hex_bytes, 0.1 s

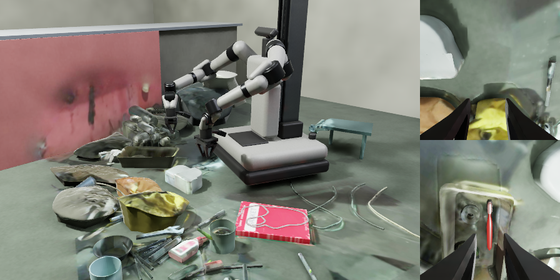R -210 664 1964, 5 100 -2, 2 -2 -100, 27. L -18 657 1592, 1 100 1, 63 0 -77, 35. Camera 876, 0 34 94, 100 0 0

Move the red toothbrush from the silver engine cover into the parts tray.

7FE7FB7FC800800800AFD800800800800800800997
